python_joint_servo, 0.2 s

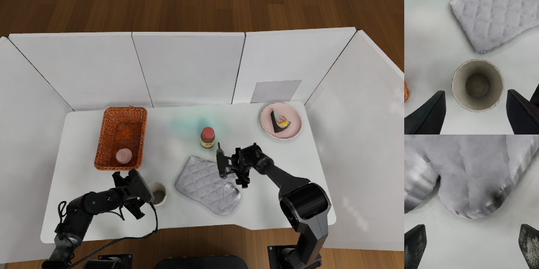R joints 21 116 -66 2 45 -73, 329 -164 47, -2 -1 -100, 100 6 -2, 77. L joints -6 65 -37 -33 47 74, 235 195 206, 31 -41 -86, -84 -54 -5, 56. Camera 66 9 1006, 42 -3 -91, -4 -100 1
right.servo_j([0.369, 2.024, -1.158, 0.036, 0.791, -1.266])
right.gripper.move(0.077)
left.servo_j([-0.098, 1.139, -0.645, -0.582, 0.826, 1.290])
left.gripper.move(0.056)

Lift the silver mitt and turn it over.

right.servo_j([0.374, 2.096, -1.135, 0.044, 0.679, -1.258])
right.gripper.move(0.076)
left.servo_j([-0.214, 1.040, -0.790, -0.583, 0.872, 1.057])
left.gripper.move(0.055)
